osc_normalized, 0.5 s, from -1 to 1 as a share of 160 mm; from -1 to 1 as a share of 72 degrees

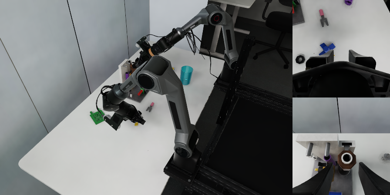R 456 -87 152, 69 7 -72, 7 -100 -3, 45. L 268 205 101, -15 -55 -82, -97 25 1, 31. Camera -106 758 851, 37 -63 -69, -86 -51 0

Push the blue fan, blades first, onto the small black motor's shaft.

[0.002, 0.001, 0.000, 0.000, 0.000, 0.000, 0.10, 0.164, -0.167, -0.170, 0.039, -0.012, -0.045, 0.38]
